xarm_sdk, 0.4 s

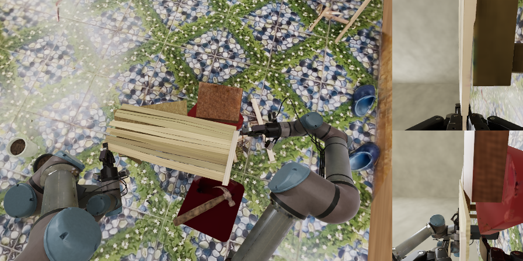R 615 -195 9, -46 89 0, 0 0 -100, 44. L 288 390 2, 80 60 0, -1 0 -100, 7. Camera 286 -87 959, 25 11 -96, 40 -92 0
right.set_servo_cartesian([615.4, -194.9, 8.8, -90.2, -0.1, 27.2])
right.set_gripper_position(424)
left.set_servo_cartesian([287.7, 390.4, 2.0, -90.1, 0.4, -52.9])
left.set_gripper_position(64)

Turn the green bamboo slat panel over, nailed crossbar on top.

right.set_servo_cartesian([614.2, -200.0, 31.5, -110.2, 2.7, 23.2])
right.set_gripper_position(425)
left.set_gripper_position(0)
